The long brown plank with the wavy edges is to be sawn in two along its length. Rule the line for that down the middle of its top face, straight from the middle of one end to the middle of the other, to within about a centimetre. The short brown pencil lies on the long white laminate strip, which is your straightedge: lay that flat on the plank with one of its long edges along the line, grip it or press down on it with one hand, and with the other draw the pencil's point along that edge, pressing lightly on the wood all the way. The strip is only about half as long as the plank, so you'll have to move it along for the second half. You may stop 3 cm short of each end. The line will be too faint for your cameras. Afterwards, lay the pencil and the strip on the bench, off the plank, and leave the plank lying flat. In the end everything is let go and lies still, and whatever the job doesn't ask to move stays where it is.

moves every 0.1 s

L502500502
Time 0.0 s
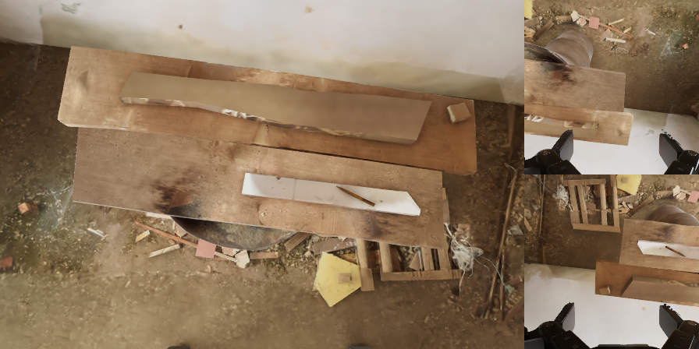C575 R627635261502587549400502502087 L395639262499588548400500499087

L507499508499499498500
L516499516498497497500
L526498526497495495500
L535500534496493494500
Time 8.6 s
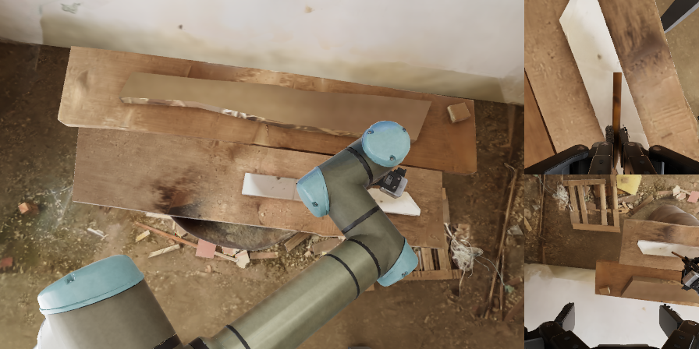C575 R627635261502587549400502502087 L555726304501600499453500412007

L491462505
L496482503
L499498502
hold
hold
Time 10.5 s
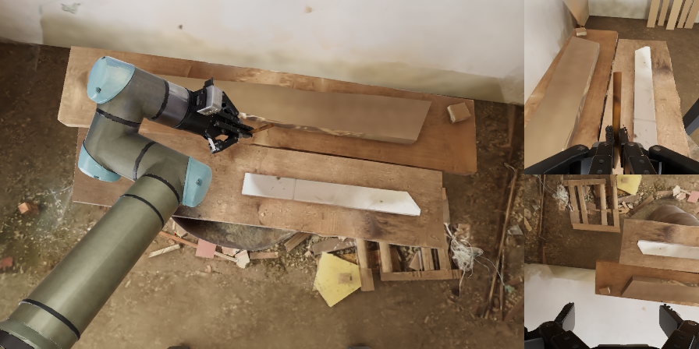C575 R627635261502587549400502502087 L496696326570571500499500400007

L494497500
hold
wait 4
R500501502500501501500
R500503505499503502500
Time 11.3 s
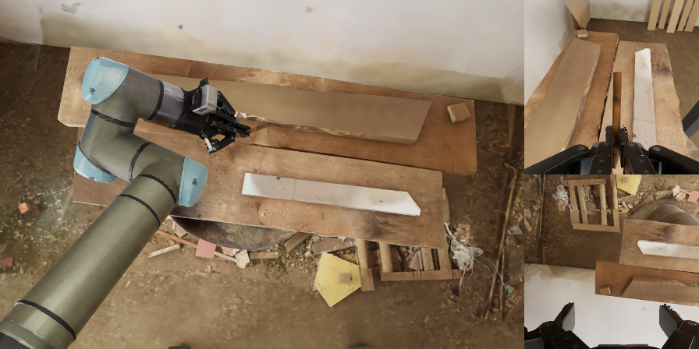C575 R627635261502587549400501502087 L496695326571571500500500400007

R499505508499504504500
R499508511498506505500
R499509513498507506500
R498511517497508507500
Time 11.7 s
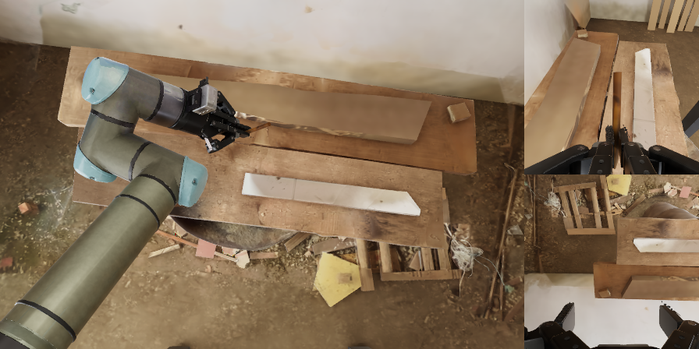C575 R626638265500589546401495510087 L496695326571571500500500400007

R497512518497509508500
R495515521496510509500
R493517523495512509500
R491519525495513509500
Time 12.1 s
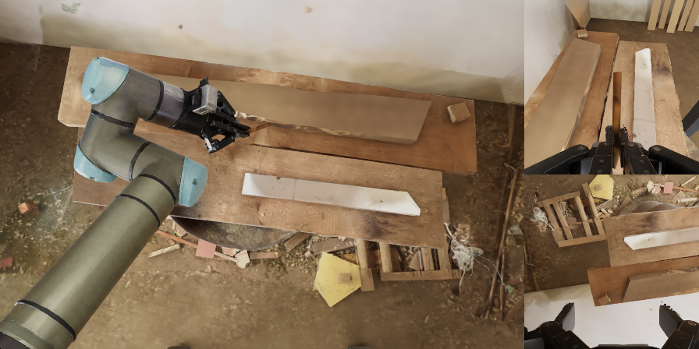C575 R624644272496591542404485524087 L495695326571571500500500400007

R489522527494514509500
R487525528494515510500
R484528530493515510500
R482529530493516509500
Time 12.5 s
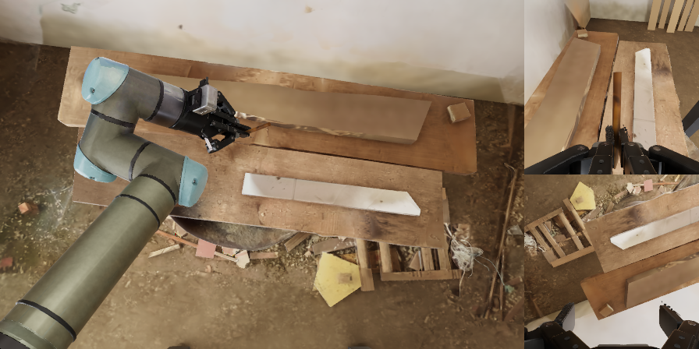C575 R619653282492593535413476542087 L495695326571571500500500400007

R478532530492517508500
R475534530492518508500
R472537529492518507500
R470539529492518506500
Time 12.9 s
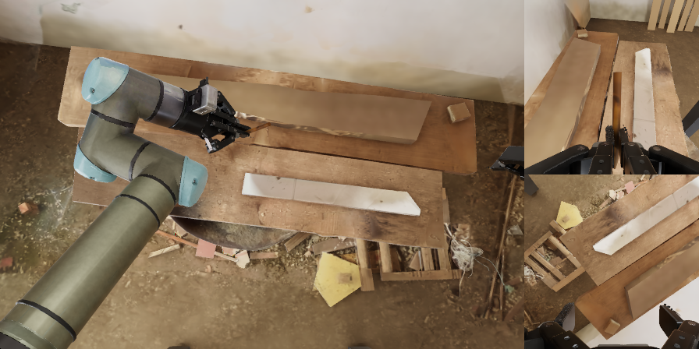C575 R610666293490596528427474563087 L495695326571571500500500400007

R466541527491519505500
R464543526491519505500
R461544523491519504500
R460546521492519503500
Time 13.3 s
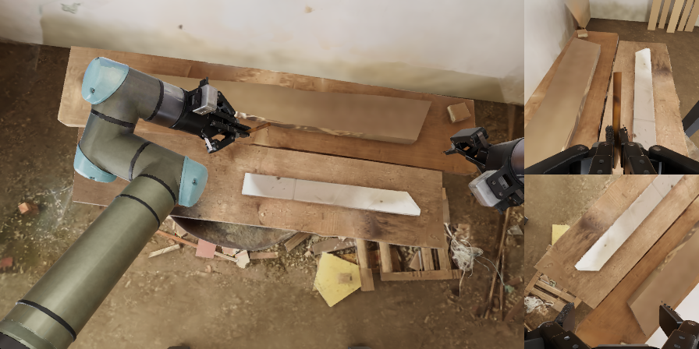C575 R597681302490598519445479581087 L495695326571571500500500400007

R457546518492519502500
R457547515493519502500
R456547512493518501500
R456547509493518500500
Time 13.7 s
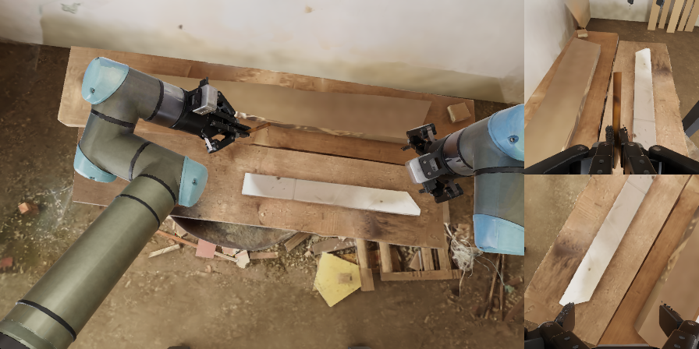C575 R581698307492599512466486593087 L495695326571571500500500400007

R456548506493517499500
R457546504494516499500
R459544501495515499500
R461542499496515498500
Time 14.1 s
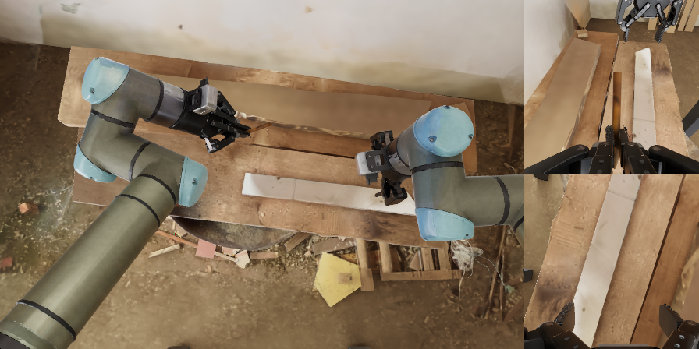C575 R566714308495600506485493599087 L495695326571571500500500400007

R464540497496514498500
R466538496497513497500
R469534495497511498500
R472531494498510497500
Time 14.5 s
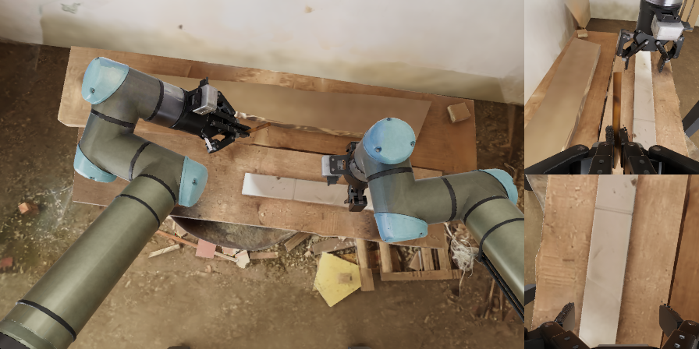C575 R554728306499600503501497600087 L495695326571571500500500400007

R476527494498509498500
R480523494498508498500
R484518495499506499500
R489513497499504499500
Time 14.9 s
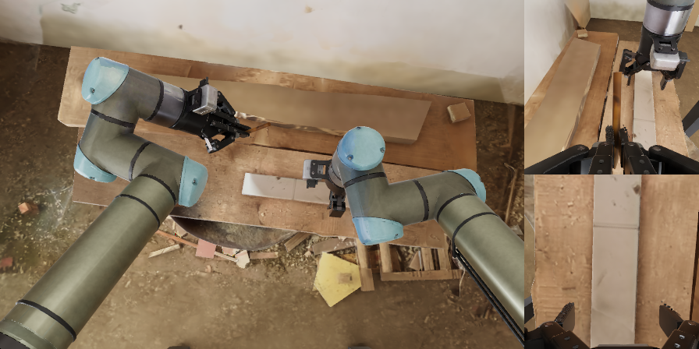C575 R547735304501600501510499599087 L495695326571571500500500400007

R493508498
R497505499
hold
hold
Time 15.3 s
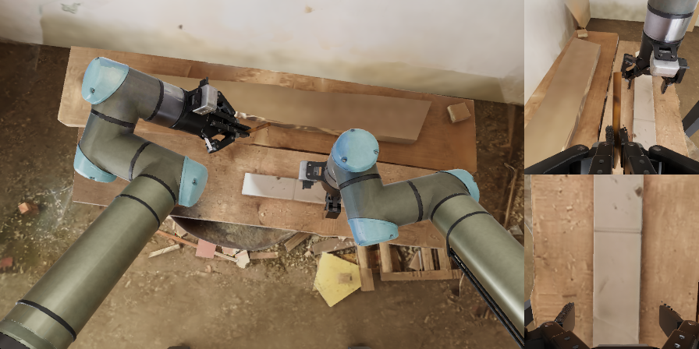C575 R546737303502600500511500599087 L495695326571571500500500400007

hold
hold
R499506500500501500485
R499511501501501500485
R499514500501501500486
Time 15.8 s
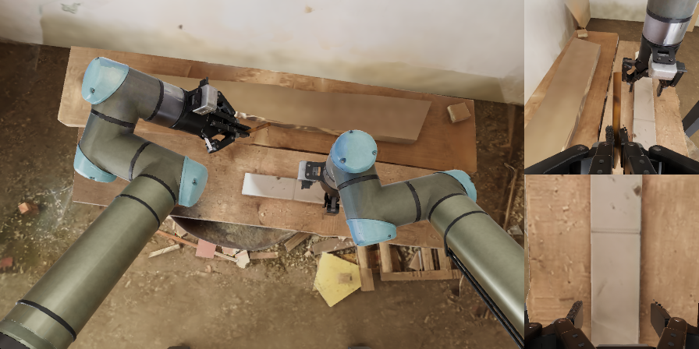C575 R546739304502600501512499599073 L495695326571571500500500400007

R499513499
R499510499
R500508499
R500505499
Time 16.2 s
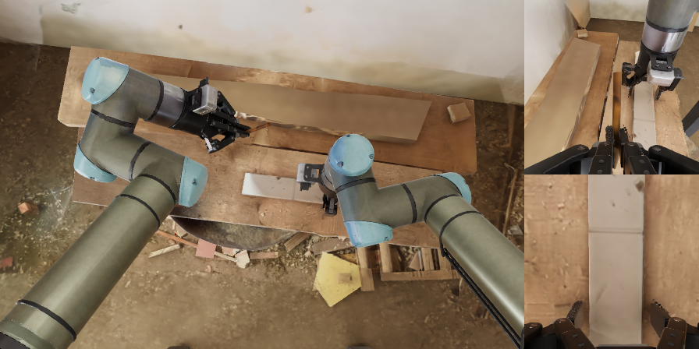C575 R546742304502600501513499599072 L495695326571571500500500400007

R501503499
R500501499499500500460
R500500499499500500460
R500500499499500500460
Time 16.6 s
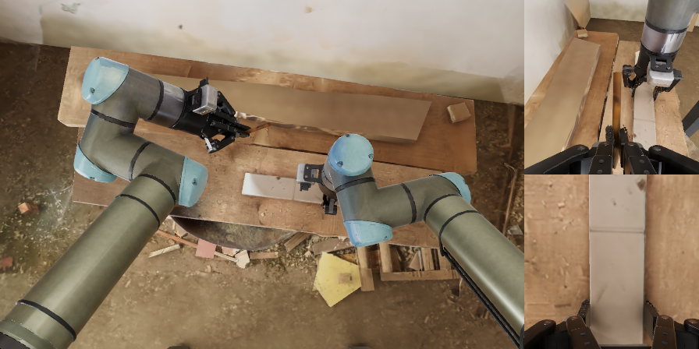C575 R546742304502600501513499599056 L495695326571571500500500400007

R500501500500500500460
R500501500500500500460
R500501500500500500460
hold
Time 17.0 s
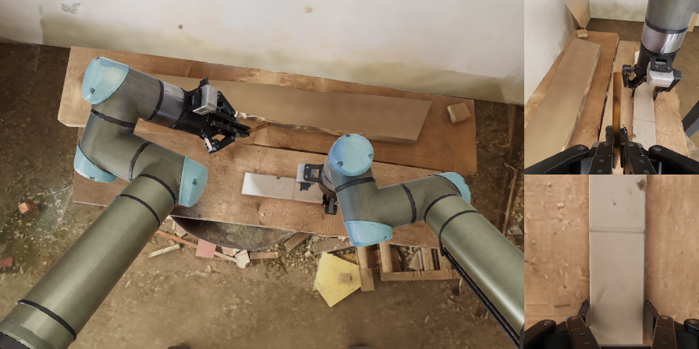C575 R546742304502600501513499599056 L495695326571571500500500400007

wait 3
R501481503
R502461506
R503443510
R503441511
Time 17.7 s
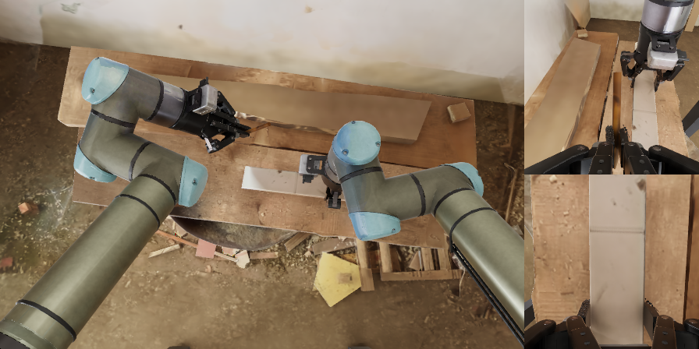C575 R546730306502600500513500599056 L495695326571571500500500400007

R502462508
R501482504
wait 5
R501499506
R503501523
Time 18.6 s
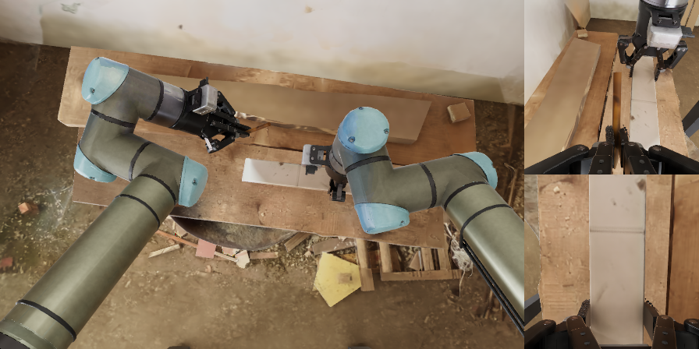C575 R547723309502600501513499599056 L495695326571571500500500400007

R507504548500500501490
R512509568499499502490
R517513578499499503490
R521515578499499503490
